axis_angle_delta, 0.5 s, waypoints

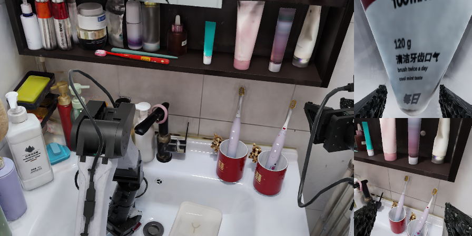R 294 -200 382, 92 38 -9, 38 -93 1, 72. L 254 254 -106, -33 28 -90, -44 -89 -12, 58. Camera -252 0 717, 80 11 -59, 16 -99 3

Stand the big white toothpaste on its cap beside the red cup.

right position: 0.0 0.0 0.0
left position: 0.1 0.1 0.0; rotation: -0.26 -0.49 0.84 0.2; gripper: 4.4
